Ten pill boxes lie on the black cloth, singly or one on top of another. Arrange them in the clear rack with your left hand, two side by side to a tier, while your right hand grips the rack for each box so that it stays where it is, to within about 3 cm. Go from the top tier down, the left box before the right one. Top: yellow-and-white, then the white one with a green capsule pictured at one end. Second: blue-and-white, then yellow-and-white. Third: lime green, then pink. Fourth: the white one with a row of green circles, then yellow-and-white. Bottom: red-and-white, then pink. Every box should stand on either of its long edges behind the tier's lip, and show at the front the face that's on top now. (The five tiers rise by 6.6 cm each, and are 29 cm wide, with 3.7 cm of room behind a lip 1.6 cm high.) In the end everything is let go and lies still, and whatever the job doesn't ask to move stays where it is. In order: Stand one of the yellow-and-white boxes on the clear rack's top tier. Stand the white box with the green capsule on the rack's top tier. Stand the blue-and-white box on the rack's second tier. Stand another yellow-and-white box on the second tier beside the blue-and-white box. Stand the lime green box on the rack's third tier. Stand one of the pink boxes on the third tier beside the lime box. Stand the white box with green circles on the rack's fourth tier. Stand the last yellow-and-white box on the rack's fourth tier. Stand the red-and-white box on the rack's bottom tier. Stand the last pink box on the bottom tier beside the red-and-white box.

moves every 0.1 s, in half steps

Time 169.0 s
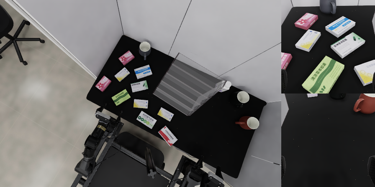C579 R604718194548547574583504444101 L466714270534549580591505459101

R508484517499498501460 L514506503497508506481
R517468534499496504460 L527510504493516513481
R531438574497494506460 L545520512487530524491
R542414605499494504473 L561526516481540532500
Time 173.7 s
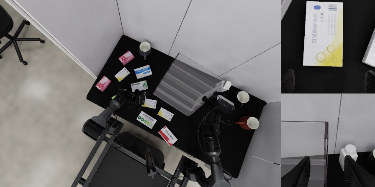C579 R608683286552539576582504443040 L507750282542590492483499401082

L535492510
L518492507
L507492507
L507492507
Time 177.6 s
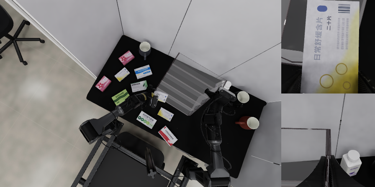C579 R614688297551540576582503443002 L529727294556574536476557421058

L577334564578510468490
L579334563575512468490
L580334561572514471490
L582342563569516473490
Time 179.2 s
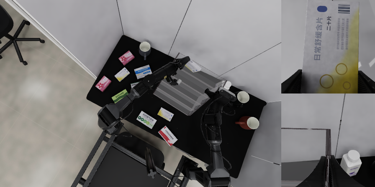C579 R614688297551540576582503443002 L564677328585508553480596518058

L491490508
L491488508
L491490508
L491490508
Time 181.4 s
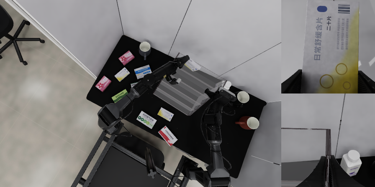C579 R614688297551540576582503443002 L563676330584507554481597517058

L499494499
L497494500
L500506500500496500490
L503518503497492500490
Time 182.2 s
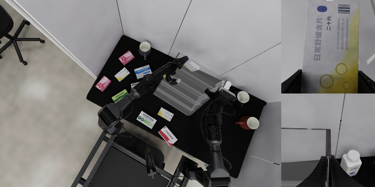C579 R614688297551540576582503443002 L563681330583508555480597515058

L496526487499508504490
L494516489500506503490
L496500490501504501514
L497490492501502499512
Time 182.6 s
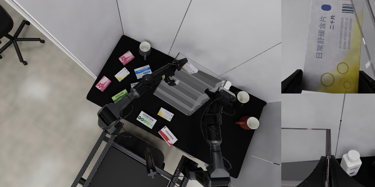C579 R614688297551540576582503443002 L563683329585510552479597515065

L482488484501500499507
L468492479
L451492467500500500500
L441492463
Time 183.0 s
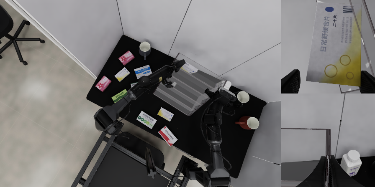C579 R614688297551540576582503443002 L557682326585510552479597515069

L446494466
L456496470
L475498480
L489500489
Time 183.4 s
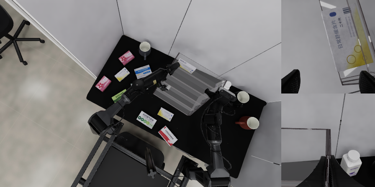C579 R614688297551540576582503443002 L551681322585509552480597515069

L494500494
L497502494
L497502494
L497502494
L497502494
L497502494
L497502494
L497502494
L497502494
L499502496
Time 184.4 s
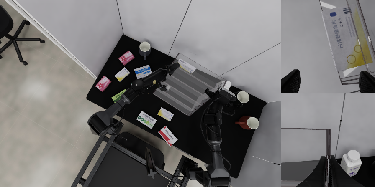C579 R614688297551540576582503443002 L551681322585510552480597515069

L499500496
L499502496
L497500497
L497500497
L499502496
L499502496
L499502496
L499500496
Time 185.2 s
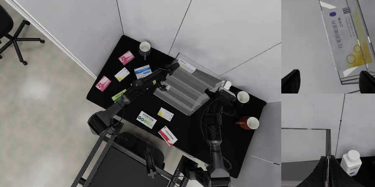C579 R614688297551540576582503443002 L551681322585510552480597515069

L499500496
L499500496
L499500496
L499500496
L499500496
L489506491494496500520
L479514487490492499520
L443554488465470498509
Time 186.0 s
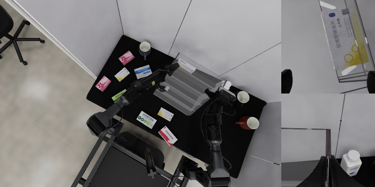C579 R614688297551540576582503443002 L548682320584511554480597511088

L414590490443450497500
L407602491434444498500
L414596493436450501500
L414600490435456505500
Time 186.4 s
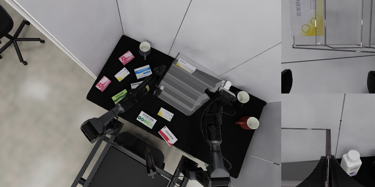C579 R614688297551540576582503443002 L534696319565531569484595473088

L411608484429458508500
L405616487424458511500
L401620491422460512500
L400622490421462511500
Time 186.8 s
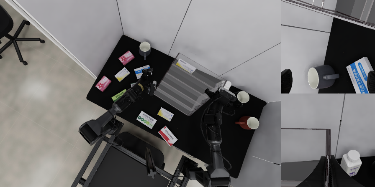C579 R614688297551540576582503443002 L519712317546562564492575434088

L401622485421464511500
L407624480418466508500
L411624476417468507500
L420620470417468501500
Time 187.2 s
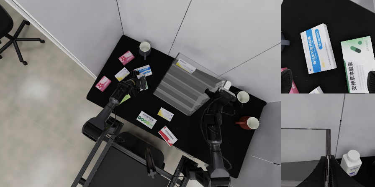C579 R614688297551540576582503443002 L503730316532586539508539408088

L424616466417470495500
L448598470435478494500
L469582472452486494500
L490562479472494497500
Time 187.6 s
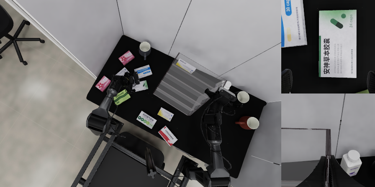C579 R614688297551540576582503443002 L494744314530594514523507403088

L497552483483498500500
L500534489492500500500
L501522493
L501512496
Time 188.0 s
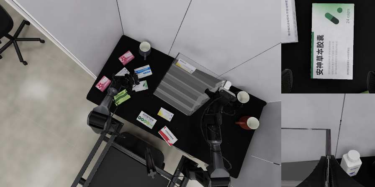C579 R614688297551540576582503443002 L494748312530595510524503403088

L501510496
L503510494
L501510493
L500510494
L501510496
L501510496
L501510496
L501510496
L501510496
L501508496
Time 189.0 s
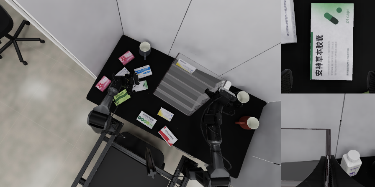C579 R614688297551540576582503443002 L494749312530595509524502403088

L500506497
L500504497
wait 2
L500524497497500500500
L500548497
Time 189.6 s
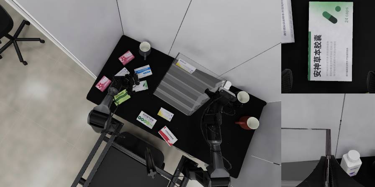C579 R614688297551540576582503443002 L494751312530595508524501403088

L499560499
L500558500
L501546501
L503536503
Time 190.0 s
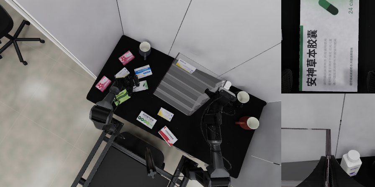C579 R614688297551540576582503443002 L494760312530595508524500403088

L501520501500500500465
L501510501500500500465
L501502499500500500480
L501502499500500500489
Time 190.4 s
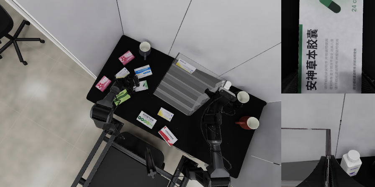C579 R614688297551540576582503443002 L494762312530595508524500403065

L501502499500500500489
L501502499500500500489
L500494500
L501488501
L503460503506502500490
L506434506510504499490
L511384511525508500490
L515352513538512502490
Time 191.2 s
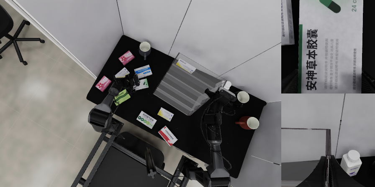C579 R614688297551540576582503443002 L495751313531594515523508403065

L524332513551516503490
L530328513558520502490
L540330511561522502490
L549332513562522500490
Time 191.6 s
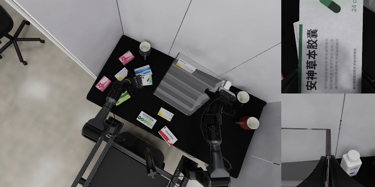C579 R614688297551540576582503443002 L501725315534585539511538408065

L564336513561522499490
L573338514559524497490
L588344517557524495490
L599348517555522493490
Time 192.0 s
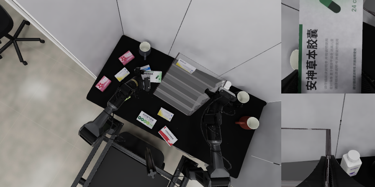C579 R614688297551540576582503443002 L514702316542570557499564423065

L610358515552522490490
L619370515550520490490
L624376512550520487490
L627376506550520487490
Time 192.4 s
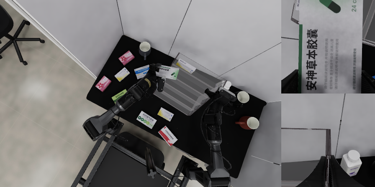C579 R614688297551540576582503443002 L534685318553552567493582443065

L630378501552520488490
L632378496555520488490
L634386491561520490490
L637394488562520492490
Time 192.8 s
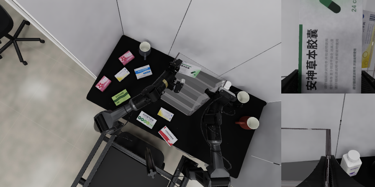C579 R614688297551540576582503443002 L557670318563529572490595470065

L637420482564520496490
L633440478561520499490
L617476476552520504490
L603502476545520506490
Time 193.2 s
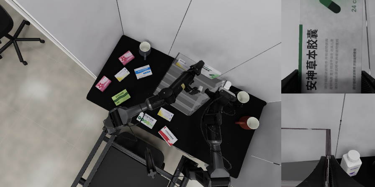C579 R614688297551540576582503443002 L579668317571510569484599501065

L574516481530516504490
L550520482518512501490
L524514485510508499490
L513512487506506497490
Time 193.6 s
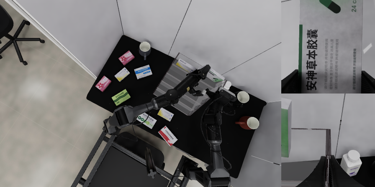C579 R614688297551540576582503443002 L587675316575507565481598512065

L506502489503504497490
L503490492
L499484493
L499484493
L499484493
L499482493
L499482493
L499482493
L499482493
L499482493
L499482493
L499482493
L500482494
L500484494
L499482493
L499482493
L500482494
L500484494
L499482493
L499482493
L499482493
L499482493
L500482494
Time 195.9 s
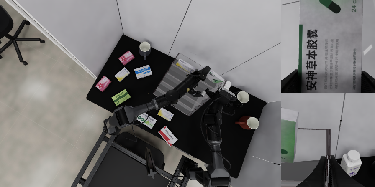C579 R614688297551540576582503443002 L587676315576507564481598512065

L499484496
L497484497
L497484497
L499490504504500496490
L500494508506500494490
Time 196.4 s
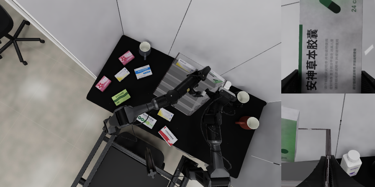C579 R614688297551540576582503443002 L588676315576505564482598513065

L501508510
L500526511500500500490
L494530506499504501490
L489526500499506501490
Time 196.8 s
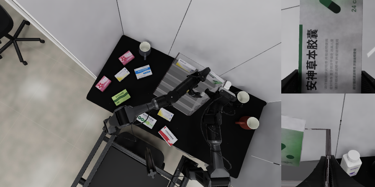C579 R614688297551540576582503443002 L588680314578505562483597514065

L487516499
L487502499500502500490
L489488503501500499514
L489480506501498499512
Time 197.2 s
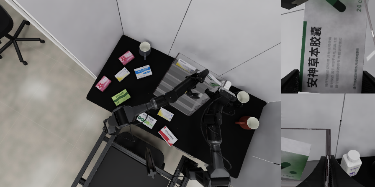C579 R614688297551540576582503443002 L588682313580506560482597515072

L477480494500498497507
L466480483499496499500
L449482471
L441486463499496501500
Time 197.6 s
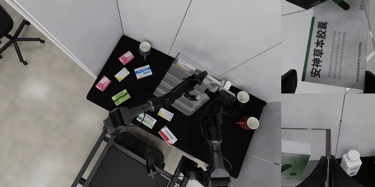C579 R614688297551540576582503443002 L583680309580507559482597514076

L445490470
L452488477
L469490489
L482492499
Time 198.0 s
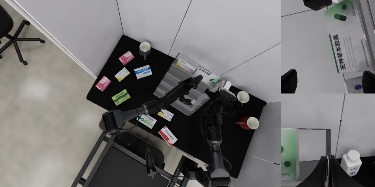C579 R614688297551540576582503443002 L577679305580508559481597513076

L487494504
L489496506
L491496506
L491494506
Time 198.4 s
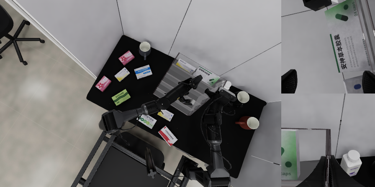C579 R614688297551540576582503443002 L577679304580508559481597513076

L491494506
L491494506
L491494506
L491494506
L491494506
L491494506
L491494506
L491494506
L491494506
L491494506
L491494506
L491494506
L491494506
L491494506
L491494506
L491494506
L491494506
L493494504
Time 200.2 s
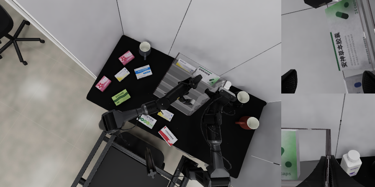C579 R614688297551540576582503443002 L577679305580507560481597513076

L494496503
L496496501
L496498501
L534506503480512494500
L572514505460524486500
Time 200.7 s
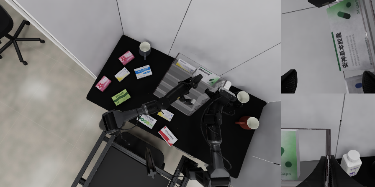C579 R614688297551540576582503443002 L579679305581508558483598509076

L583514527465520493500
L575514553479508501500
L553510560487502510500
L539508554490504513500
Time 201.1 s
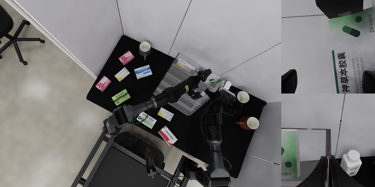C579 R614688297551540576582503443002 L590680312584517552483598496076

L527506541490506510500
L521502533491506506500
L513506524494504503500
L506508517
